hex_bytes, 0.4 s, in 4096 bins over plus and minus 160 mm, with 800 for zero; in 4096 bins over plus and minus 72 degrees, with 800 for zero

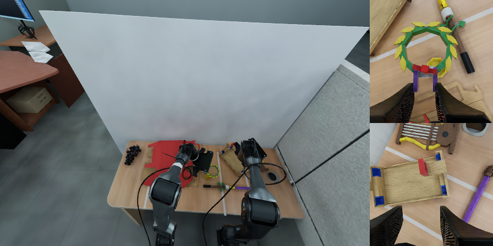R 343 740 431, 24 93 26, 39 15 -91, 44. L 133 805 417, 47 88 5, -34 24 -91, 27. Camera 924, 2 72 69, 100 -3 0

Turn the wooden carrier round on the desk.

8A681284D7C889076E8AB800800800800800800DB6
